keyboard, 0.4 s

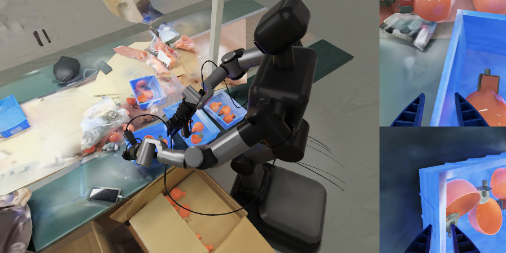R -113 1068 721, -47 86 -21, -78 -52 -35, 20. L -327 1075 614, -50 74 44, 76 13 64, 32. Camera 1148, 0 81 59, 100 0 0

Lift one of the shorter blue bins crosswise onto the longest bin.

R> a2 f2 s1 x1 L> f2 s1 x1
